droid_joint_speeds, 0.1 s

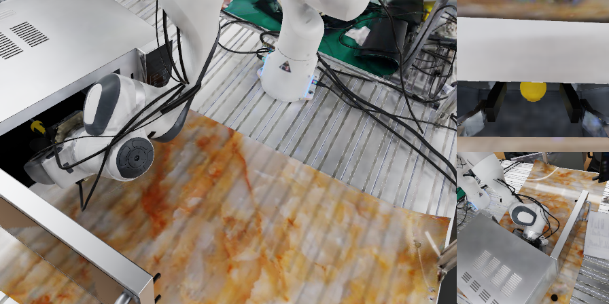R joints -10 38 -7 -105 -70 125 -1, 572 -327 76, -12 -82 -57, 99 -13 -1, 66. Camera 890 200 784, -57 -22 -79, -50 86 13

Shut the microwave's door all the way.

[0.00, 0.00, 0.00, 0.00, 0.00, 0.00, 0.00, 0.16]
